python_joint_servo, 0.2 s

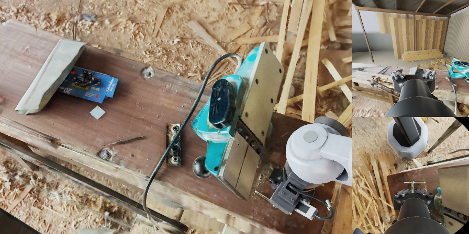R joints -137 -28 77 115 -9 -3 -62, 354 -289 12, 3 -2 -100, 64 77 0, 9. L joints 100 -62 -73 -136 -41 33 21, 420 330 258, 93 -26 -25, -26 -96 0, 90. Camera 121 -26 941, 44 -4 -90, -10 -100 0
right.servo_j([-2.389, -0.480, 1.348, 2.007, -0.158, -0.049, -1.091])
right.gripper.move(0.009)
left.servo_j([1.743, -1.078, -1.277, -2.366, -0.723, 0.583, 0.362])
left.gripper.move(0.090)

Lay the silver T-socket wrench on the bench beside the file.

right.servo_j([-2.390, -0.478, 1.348, 1.997, -0.160, -0.037, -1.087])
right.gripper.move(0.000)
